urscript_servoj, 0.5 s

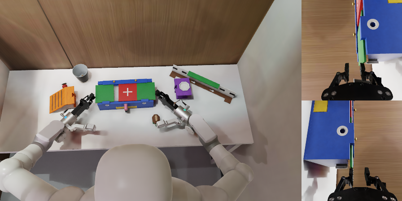R joints 32 42 -54 -76 -44 -18 -16, 580 -97 93, 72 70 0, 1 0 100, 24. L joints -65 58 111 -71 18 -18 45, 569 257 95, 77 -64 0, 0 0 -100, 23. Camera 1 -25 1228, 43 -2 -90, -3 -100 1
servoj([0.5506, 0.7260, -0.9360, -1.3205, -0.7623, -0.3080, -0.2837]) # right
rq_move(168) # right
servoj([-1.1404, 1.0080, 1.9295, -1.2433, 0.3058, -0.3223, 0.7852]) # left
rq_move(172) # left

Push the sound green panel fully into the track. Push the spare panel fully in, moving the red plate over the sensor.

servoj([0.5529, 0.7107, -0.9404, -1.3307, -0.7667, -0.2905, -0.2707]) # right
rq_move(170) # right
servoj([-1.1399, 1.0011, 1.9288, -1.2634, 0.2994, -0.2957, 0.7724]) # left
rq_move(167) # left
